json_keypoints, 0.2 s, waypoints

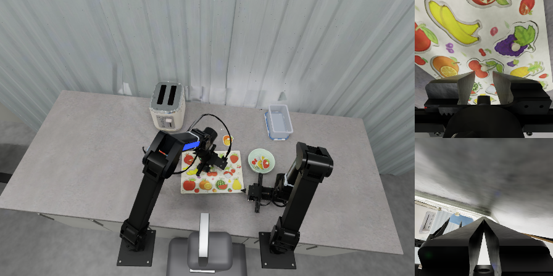R 234 -165 18, 28 79 -54, -95 14 -29, 0. L 333 -9 38, -13 -27 -95, 89 -46 1, 30. Camera -104 19 1037, 52 -1 -86, 2 -100 2
{"right": {"points": [200.3, -259.8, 82.8, 243.3, -165.9, 20.8, 224.3, -163.1, 15.0]}, "left": {"points": [348.8, 23.2, 152.3, 355.4, -20.7, 38.1, 311.0, 2.2, 37.7]}}

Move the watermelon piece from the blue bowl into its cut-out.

{"right": {"points": [199.7, -262.5, 78.5, 242.3, -174.2, 8.5, 223.2, -171.7, 2.9]}, "left": {"points": [353.5, 38.5, 185.8, 361.6, -4.3, 71.2, 315.7, 16.7, 71.2]}}
